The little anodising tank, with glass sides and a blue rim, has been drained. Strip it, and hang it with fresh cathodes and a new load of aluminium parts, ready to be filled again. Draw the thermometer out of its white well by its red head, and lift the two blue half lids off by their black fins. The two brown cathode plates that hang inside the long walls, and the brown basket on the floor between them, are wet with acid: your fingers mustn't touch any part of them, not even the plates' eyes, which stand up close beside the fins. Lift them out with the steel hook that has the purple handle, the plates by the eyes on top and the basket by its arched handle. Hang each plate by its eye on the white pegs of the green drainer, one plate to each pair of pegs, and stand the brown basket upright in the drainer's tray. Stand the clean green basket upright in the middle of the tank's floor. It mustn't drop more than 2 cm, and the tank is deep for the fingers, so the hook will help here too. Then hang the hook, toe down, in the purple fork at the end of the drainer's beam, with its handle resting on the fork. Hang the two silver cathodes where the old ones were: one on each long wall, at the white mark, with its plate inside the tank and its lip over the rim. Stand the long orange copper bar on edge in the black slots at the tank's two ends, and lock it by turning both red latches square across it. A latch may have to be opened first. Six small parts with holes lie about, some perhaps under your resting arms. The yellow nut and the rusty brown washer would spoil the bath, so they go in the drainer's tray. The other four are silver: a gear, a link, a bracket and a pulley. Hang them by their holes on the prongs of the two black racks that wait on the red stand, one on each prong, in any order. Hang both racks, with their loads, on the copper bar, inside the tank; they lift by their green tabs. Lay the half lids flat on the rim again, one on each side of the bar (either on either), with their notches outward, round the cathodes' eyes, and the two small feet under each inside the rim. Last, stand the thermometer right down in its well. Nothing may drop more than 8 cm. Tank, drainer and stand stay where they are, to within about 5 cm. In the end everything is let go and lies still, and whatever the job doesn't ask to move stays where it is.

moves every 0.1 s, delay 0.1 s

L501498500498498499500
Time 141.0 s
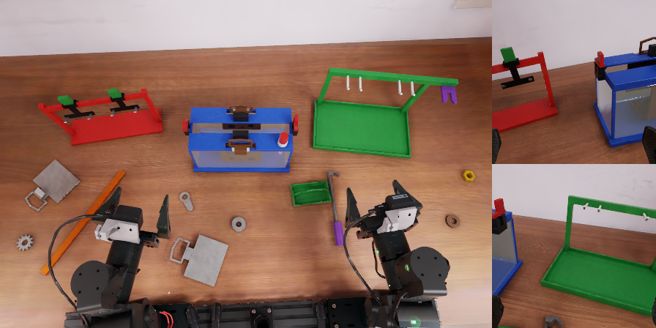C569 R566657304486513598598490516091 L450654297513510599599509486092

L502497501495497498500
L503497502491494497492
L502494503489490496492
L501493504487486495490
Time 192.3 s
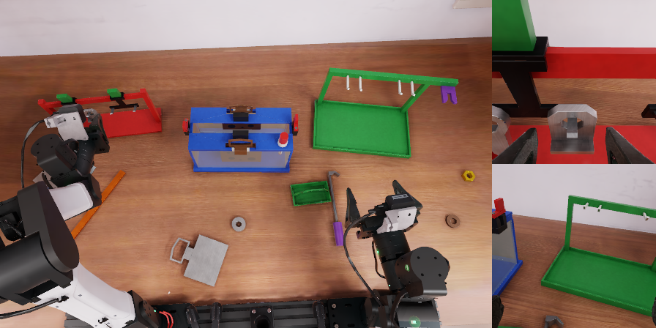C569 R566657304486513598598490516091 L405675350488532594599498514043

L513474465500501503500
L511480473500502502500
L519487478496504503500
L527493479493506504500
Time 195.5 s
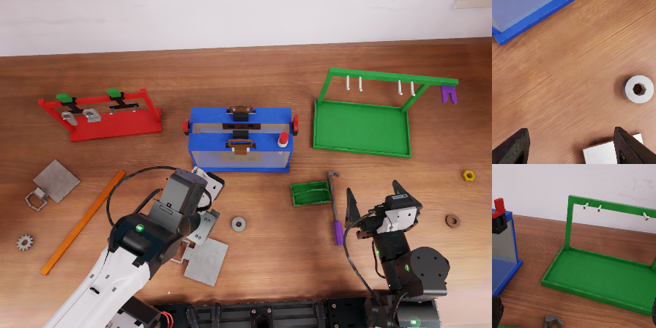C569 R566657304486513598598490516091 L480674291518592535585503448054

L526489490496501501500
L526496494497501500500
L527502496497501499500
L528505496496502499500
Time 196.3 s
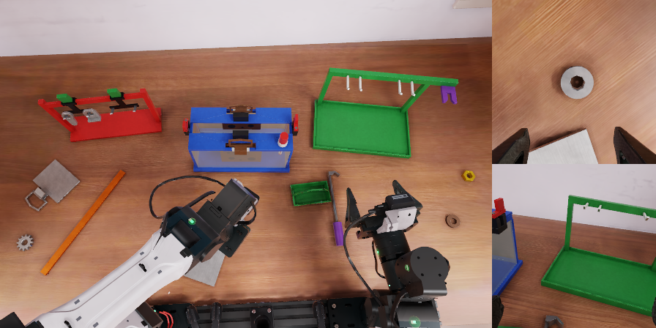C569 R566657304486513598598490516091 L493680285517596522581499442054

L504504499
L502507497
L501508496499499501500
L500508495
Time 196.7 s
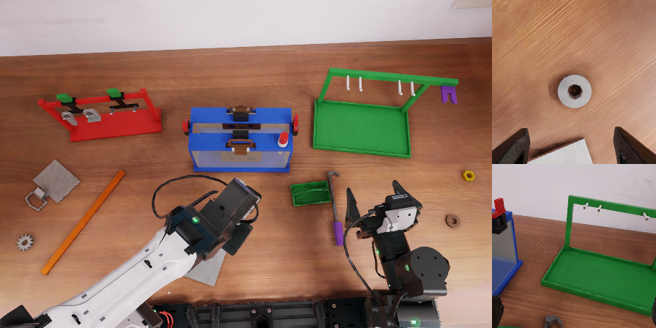C569 R566657304486513598598490516091 L494682285517596522581499442054

L500504497
L501499501500500501500
L501498501
L502497501
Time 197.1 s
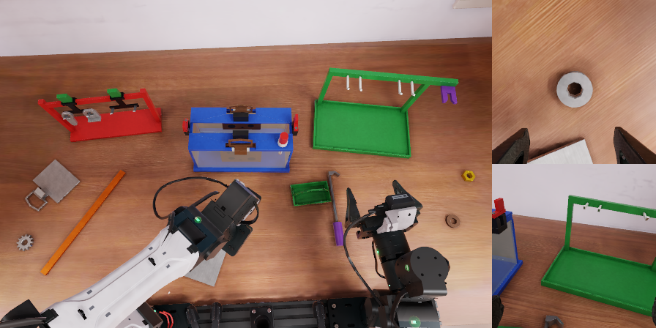C569 R566657304486513598598490516091 L494684285516596521581499442054

L502496501
L502496501
L502496501
L502496501
L502496501
L502496501
L502496502
L502496502
L502496502
L502496501
L502496502
L506505505499499502500
L510514509497497503500
L512525510494496504500
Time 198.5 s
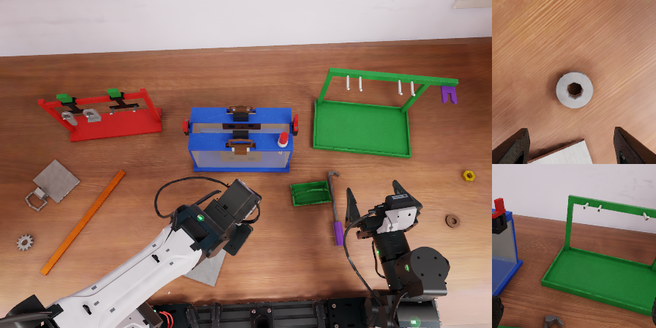C569 R566657304486513598598490516091 L494686285513597518582499442054

L513527510494495504500
L512522509495496503500
L507518505497497502500
L503514503498497501500
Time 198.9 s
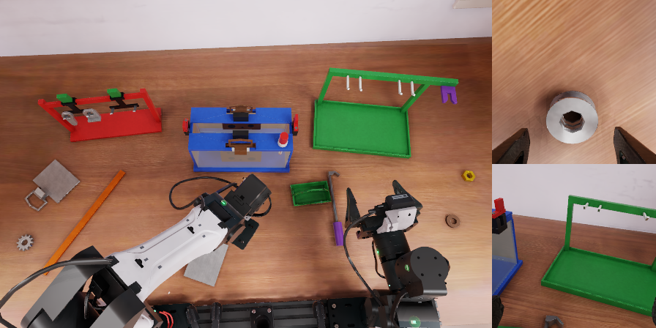C569 R566657304486513598598490516091 L496696287507599511584500445054

L500511500
L498511499499498501500
L496511497
L495511495497498502500
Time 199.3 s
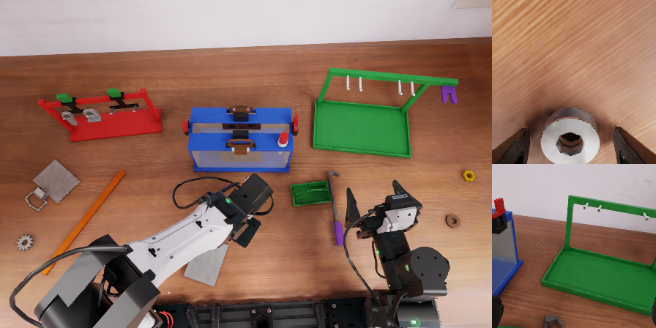C569 R566657304486513598598490516091 L497698288507599511584500446054

L497506498499499501500
L500501501500500500500
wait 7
L500501500500500500460
L500501500500500500460
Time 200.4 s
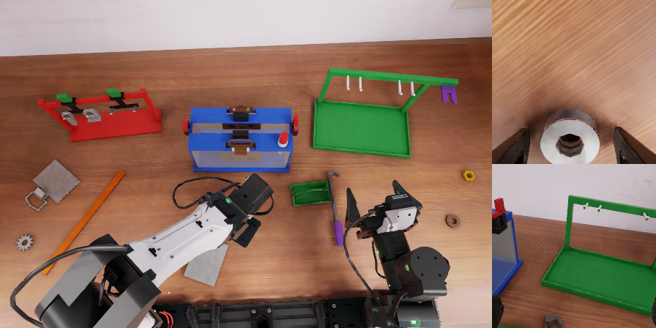C569 R566657304486513598598490516091 L498698288508599511584500446033

L499501499500500500468
L498502498500500501468
L498502499500500501468
L498487504502500500490
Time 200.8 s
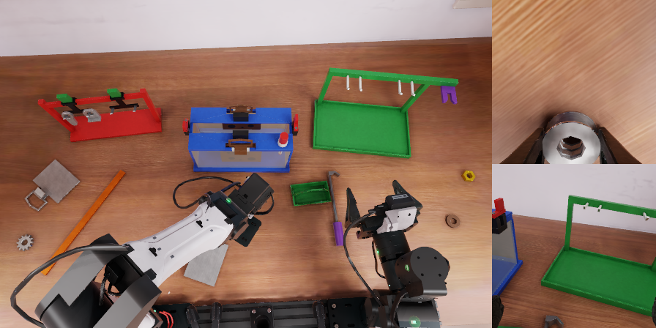C569 R566657304486513598598490516091 L498698288508599511584499446034

L498472508504500500490
L487466513509499498490
L478463519514497496490
L471469518514496497490
L464479516514496499490
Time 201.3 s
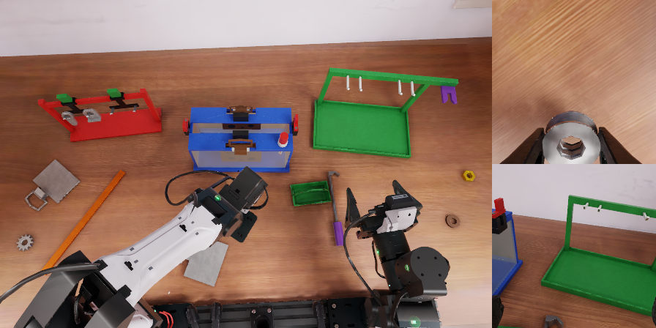C569 R566657304486513598598490516091 L494688292511598519586501448034

L461484517514496499490
L459482519516495498490
L459480520517496497490
L459480519517496497490
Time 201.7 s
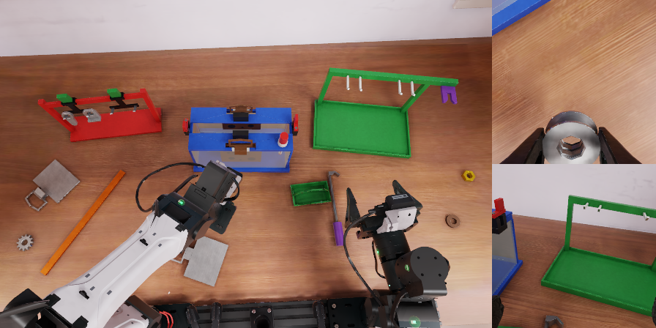C569 R566657304486513598598490516091 L482683300514593535589504455034

L463483517515497497490
L465484515514498497490
L466484515514498497490
L466484515515499497490
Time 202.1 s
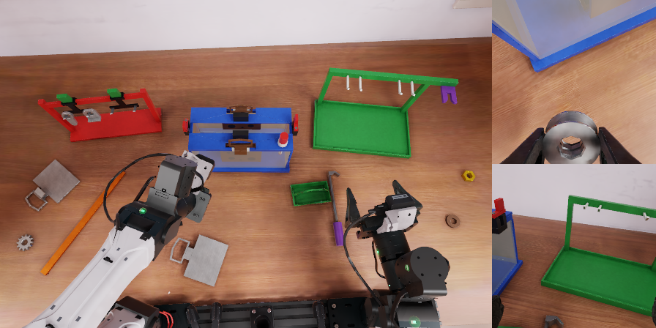C569 R566657304486513598598490516091 L470677308513584553593508464034

L467483515515499496490
L467485514515499496490
L470485513514499496490
L470488513514499496490
